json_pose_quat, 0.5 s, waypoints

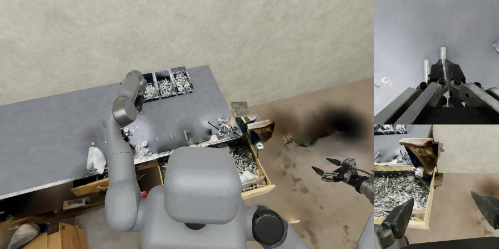R 304 -565 233, 69 41 -59, 51 -86 0, 88. L 669 349 18, 3 8 -100, 92 -39 0, 6. Camera -120 31 1181, 52 1 -85, 6 -100 2
{"right": {"position": [0.304, -0.565, 0.233], "rotation": [0.121, -0.861, -0.236, -0.434], "gripper": 0.088}, "left": {"position": [0.669, 0.349, 0.018], "rotation": [0.025, -0.834, -0.550, -0.036], "gripper": 0.006}}

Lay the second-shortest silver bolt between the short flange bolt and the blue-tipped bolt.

{"left": {"position": [0.670, 0.350, 0.042], "rotation": [0.023, -0.833, -0.551, -0.037], "gripper": 0.000}}
